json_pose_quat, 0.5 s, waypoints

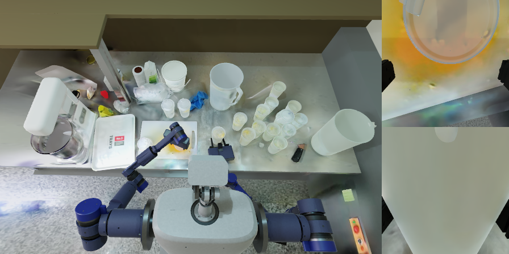R 505 -112 45, 98 17 -9, 17 -98 0, 67. L 450 140 58, 0 0 -100, -37 -93 0, 81. Camera -3 37 1286, 43 2 -90, 2 -100 -1
{"right": {"position": [0.505, -0.112, 0.045], "rotation": [0.058, -0.734, -0.065, -0.674], "gripper": 0.067}, "left": {"position": [0.450, 0.140, 0.058], "rotation": [0.001, -0.982, 0.187, 0.000], "gripper": 0.081}}

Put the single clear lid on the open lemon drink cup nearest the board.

{"right": {"rotation": [0.058, -0.734, -0.066, -0.674], "gripper": 0.064}, "left": {"position": [0.455, 0.131, 0.033], "rotation": [-0.001, -0.981, 0.193, 0.000], "gripper": 0.082}}
